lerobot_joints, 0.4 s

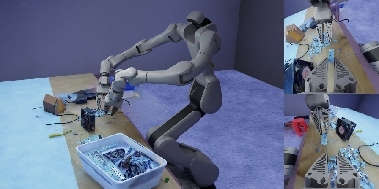R joints -29 -57 -57 -82 31 -9 51, 577 -133 44, 26 70 -67, 96 -27 8, 38. L joints 11 40 71 -83 -11 13 -60, 564 -5 73, 7 -57 -82, -94 23 -24, 26. Camera 969 1685 823, -32 -88 -34, -94 34 0
{"right_j1.pos": -29.2, "right_j2.pos": -57.0, "right_j3.pos": -57.3, "right_j4.pos": -81.7, "right_j5.pos": 30.7, "right_j6.pos": -9.1, "right_j7.pos": 50.8, "right_grip.pos": 32, "left_j1.pos": 10.8, "left_j2.pos": 40.2, "left_j3.pos": 71.2, "left_j4.pos": -83.4, "left_j5.pos": -11.2, "left_j6.pos": 12.7, "left_j7.pos": -60.3, "left_grip.pos": 21}

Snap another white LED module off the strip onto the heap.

{"right_j1.pos": -38.4, "right_j2.pos": -58.9, "right_j3.pos": -55.7, "right_j4.pos": -84.2, "right_j5.pos": 31.5, "right_j6.pos": 8.0, "right_j7.pos": 43.3, "right_grip.pos": 41, "left_j1.pos": 10.8, "left_j2.pos": 40.2, "left_j3.pos": 71.2, "left_j4.pos": -83.4, "left_j5.pos": -11.2, "left_j6.pos": 12.7, "left_j7.pos": -60.3, "left_grip.pos": 0}
